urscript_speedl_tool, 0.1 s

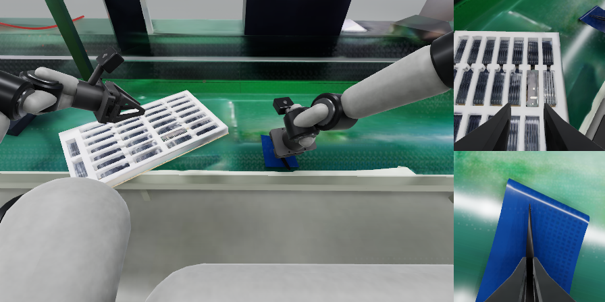R 148 434 431, -13 87 47, 97 1 24, 6. L -214 317 453, 65 59 48, 59 0 -81, 31. Base. Camera 457, 0 72 70, 100 -1 0

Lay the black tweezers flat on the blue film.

speedl(in_tool([-0.017, 0.002, 0.018, 0.00, 0.00, 0.00]), a=5) # right
rq_move(249) # right
speedl(in_tool([0.000, 0.000, 0.000, 0.00, 0.00, 0.00]), a=5) # left
rq_move(164) # left
set_base([0.000, 0.000, 0.00])
